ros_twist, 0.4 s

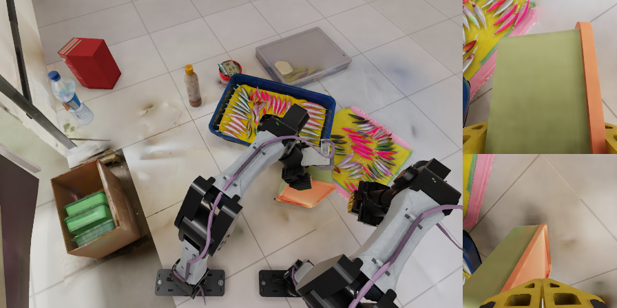R 185 -285 198, 22 16 -96, -94 29 -17, 0. L 277 -187 179, -20 -64 -74, -98 17 11, 56. Camera -4 33 854, 46 0 -89, 1 -100 0

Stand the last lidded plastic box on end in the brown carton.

right_twist: {linear: {x: 0.000, y: 0.000, z: 0.000}, angular: {x: 0.00, y: 0.00, z: 0.00}}
right_gripper: {position: 0.000}
left_twist: {linear: {x: 0.117, y: 0.224, z: 0.141}, angular: {x: 0.40, y: 0.09, z: 1.30}}
left_gripper: {position: 0.035}
